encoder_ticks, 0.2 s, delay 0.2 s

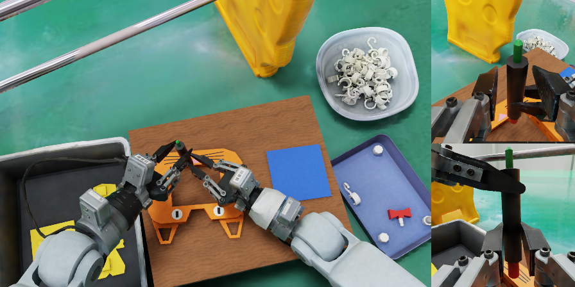R joints -71 71 -1 85 10 24 -15, 436 46 266, 71 70 0, 70 -71 2, 18. L joints 66 -40 6 -105 -44 2 11, 445 56 305, 63 -71 -32, -70 -69 17, 34. Camera 114 61 1193, 35 -8 -94, -21 -98 0
1235,2856,2035,3015,2165,2318,1878,18,2795,1588,2115,849,1552,2072,2168,34

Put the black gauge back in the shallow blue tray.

1235,2856,2035,3015,2165,2318,1878,3,2816,1613,2105,834,1543,2060,2168,36
